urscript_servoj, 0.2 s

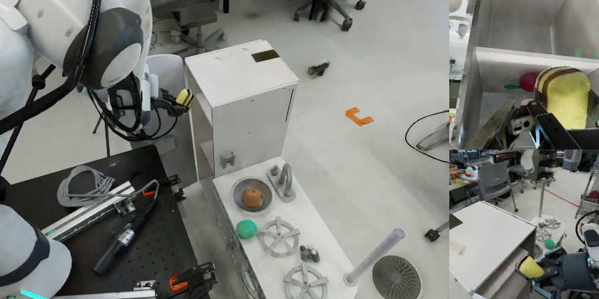R joints 0 40 46 -132 -133 130 135, 438 401 313, 71 21 -67, -30 95 -2, 44. Camera 312 -354 1029, 21 58 -78, 94 -34 0
servoj([-0.0049, 0.6996, 0.7942, -2.3054, -2.3217, 2.2759, 2.3497])
rq_move(129)

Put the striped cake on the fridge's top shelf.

servoj([0.0008, 0.7330, 0.7895, -2.2756, -2.3538, 2.2852, 2.3536])
rq_move(243)
